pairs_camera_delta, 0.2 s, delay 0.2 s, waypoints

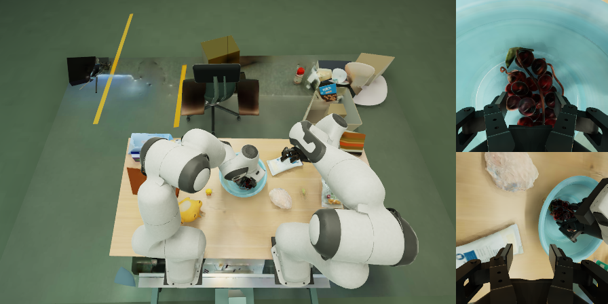R 282 35 1125, -37 46 81, -93 -12 -35, 45. L 90 148 1277, 0 46 89, -64 68 -36, 53. Camera 1237, 0 -46 -89

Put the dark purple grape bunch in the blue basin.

R: position x=+1 y=-1 z=+1 rotation rx=-0.2 ry=-0.5 rz=+0.4 grip=-1 | L: position x=+0 y=+1 z=+1 rotation rx=-0.2 ry=+0.3 rz=+0.5 grip=+21
